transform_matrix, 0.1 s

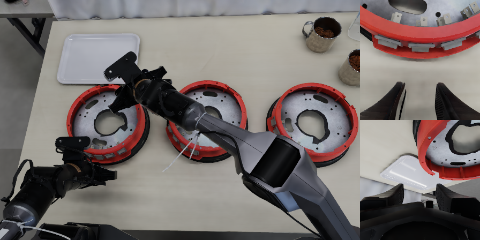R 382 200 151, 50 46 -73, -69 72 -1, 50. L 170 287 79, 32 -2 -95, 1 -100 3, 29. Camera 0 1 853, 38 8 -92, 6 -100 -7
right matrix: -0.526 -0.691 0.495 0.382 -0.512 0.722 0.464 0.200 -0.679 -0.009 -0.734 0.151; gripper: 0.050
left matrix: 0.948 0.006 0.317 0.170 0.014 -1.000 -0.023 0.287 0.317 0.026 -0.948 0.079; gripper: 0.029

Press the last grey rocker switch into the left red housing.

right matrix: -0.522 -0.692 0.499 0.383 -0.506 0.722 0.472 0.201 -0.687 -0.006 -0.727 0.154
left matrix: 0.949 0.006 0.315 0.170 0.014 -1.000 -0.022 0.287 0.315 0.025 -0.949 0.079; gripper: 0.030
